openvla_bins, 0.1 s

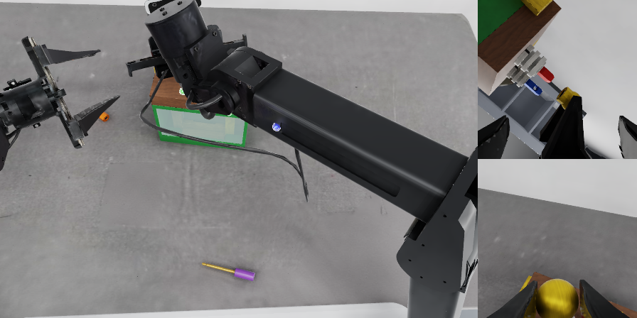R -92 -181 613, -29 -49 82, 95 -24 19, 25. L -210 -127 609, 83 -43 36, -29 -87 -39, 69. Camera 704, 5 -46 -89

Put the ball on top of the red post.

128 128 128 128 129 128 0 128 128 127 127 130 126 156
